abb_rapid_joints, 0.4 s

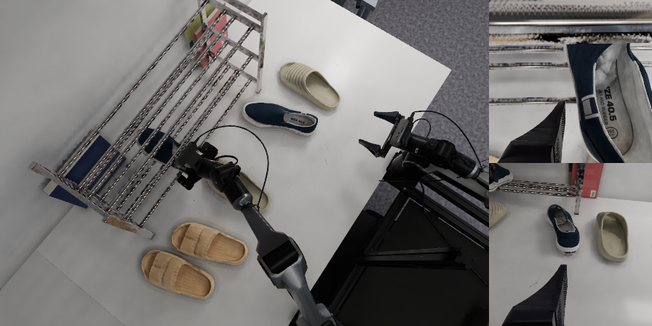R joints 2 0 0 -1 25 -5, 170 -290 142, 93 5 -37, 9 -99 9, 100. L joints -21 130 -112 23 40 -35, 573 128 122, 65 1 -76, 1 -100 0, 99. Camera 266 277 1193, 15 -22 -96, -82 -58 0
T_ROB_R: MoveAbsJ [2.2,0.3,-0.3,-1.0,25.4,-4.9], vmax, fine, tool0;
T_ROB_R: g_MoveTo 99.8;
T_ROB_L: MoveAbsJ [-21.1,129.6,-112.1,23.1,39.9,-35.4], vmax, fine, tool0;
T_ROB_L: g_MoveTo 99.1;

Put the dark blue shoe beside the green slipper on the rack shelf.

T_ROB_R: MoveAbsJ [2.9,9.0,-0.3,-1.9,18.4,-3.8], vmax, fine, tool0;
T_ROB_L: MoveAbsJ [-22.3,124.3,-105.8,24.5,39.7,-37.6], vmax, fine, tool0;
T_ROB_L: g_MoveTo 99.7;
